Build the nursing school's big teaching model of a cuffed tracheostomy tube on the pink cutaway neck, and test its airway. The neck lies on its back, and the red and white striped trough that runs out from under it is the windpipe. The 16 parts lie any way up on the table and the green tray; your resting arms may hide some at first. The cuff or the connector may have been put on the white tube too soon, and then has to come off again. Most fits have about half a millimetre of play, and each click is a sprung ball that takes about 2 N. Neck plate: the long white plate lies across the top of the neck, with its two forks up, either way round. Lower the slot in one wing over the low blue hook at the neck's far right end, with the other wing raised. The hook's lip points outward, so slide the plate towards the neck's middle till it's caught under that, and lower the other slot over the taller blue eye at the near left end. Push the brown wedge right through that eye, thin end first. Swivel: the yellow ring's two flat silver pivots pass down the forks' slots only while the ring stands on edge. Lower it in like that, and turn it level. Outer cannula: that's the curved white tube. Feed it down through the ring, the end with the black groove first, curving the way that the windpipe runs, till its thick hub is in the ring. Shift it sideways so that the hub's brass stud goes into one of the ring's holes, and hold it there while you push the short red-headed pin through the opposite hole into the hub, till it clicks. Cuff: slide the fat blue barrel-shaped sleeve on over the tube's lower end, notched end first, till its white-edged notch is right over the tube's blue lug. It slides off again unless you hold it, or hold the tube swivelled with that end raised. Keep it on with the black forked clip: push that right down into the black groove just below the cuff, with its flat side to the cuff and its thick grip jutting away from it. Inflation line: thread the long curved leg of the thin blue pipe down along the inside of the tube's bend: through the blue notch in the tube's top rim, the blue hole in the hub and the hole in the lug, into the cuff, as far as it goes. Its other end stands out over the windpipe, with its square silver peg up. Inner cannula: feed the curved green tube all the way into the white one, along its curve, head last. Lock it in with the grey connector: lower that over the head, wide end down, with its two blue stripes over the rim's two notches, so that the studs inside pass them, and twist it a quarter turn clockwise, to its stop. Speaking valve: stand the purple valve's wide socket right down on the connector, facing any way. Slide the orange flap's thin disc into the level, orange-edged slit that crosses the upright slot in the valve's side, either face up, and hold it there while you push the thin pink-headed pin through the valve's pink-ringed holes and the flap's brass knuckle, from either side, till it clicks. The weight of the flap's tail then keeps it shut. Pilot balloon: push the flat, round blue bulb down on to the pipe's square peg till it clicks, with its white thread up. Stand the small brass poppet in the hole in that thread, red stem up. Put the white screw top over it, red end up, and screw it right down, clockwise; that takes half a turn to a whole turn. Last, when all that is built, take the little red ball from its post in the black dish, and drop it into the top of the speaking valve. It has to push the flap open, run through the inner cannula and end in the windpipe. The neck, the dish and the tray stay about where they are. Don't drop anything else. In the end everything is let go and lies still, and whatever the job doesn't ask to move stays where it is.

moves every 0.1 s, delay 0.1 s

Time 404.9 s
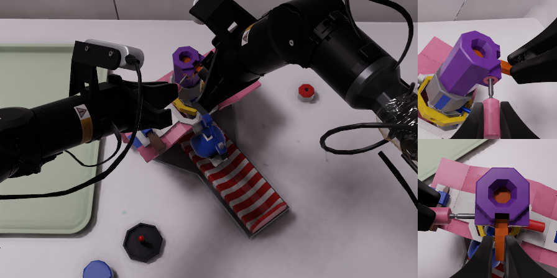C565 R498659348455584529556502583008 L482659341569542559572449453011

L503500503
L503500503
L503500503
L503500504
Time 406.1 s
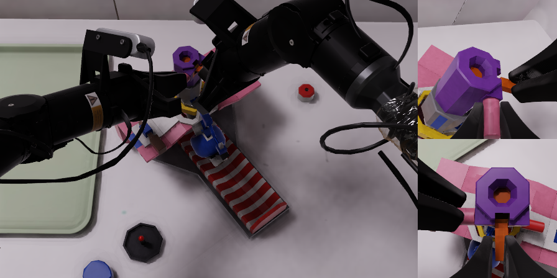C565 R498659348455584529556502583008 L485659345569542559572449452011

hold
hold
R500501499499500500514 L500500500500500500514
R501502500499501500511 L500500500500500500511
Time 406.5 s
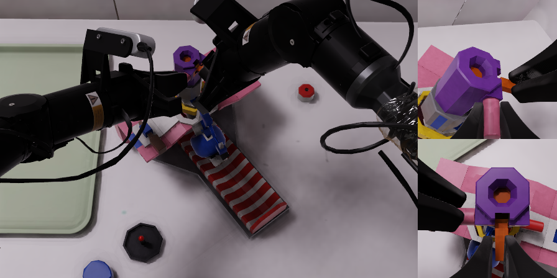C565 R498659348455584529557502582009 L485659345569542559572449452012

R503498499500501500507 L497498498500500500507
R505493499 L494493495
R506491498 L492492494
R507490497 L492491492
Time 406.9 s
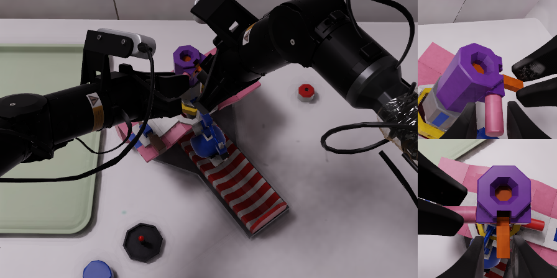C565 R498658347455585528557502582018 L485659345569543559572449453020

R508489498 L491492492
R508488499 L492493491
R506491500 L495494492
R505494501 L497495494
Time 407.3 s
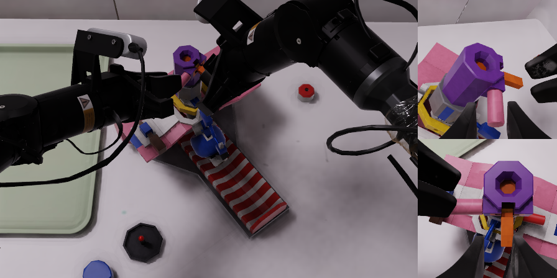C565 R499656346455585528556503583018 L482658344568543559573450453020

R504495503 L498496495
R503495503 L498496495
R503495503 L499496495
R503495503 L499496495
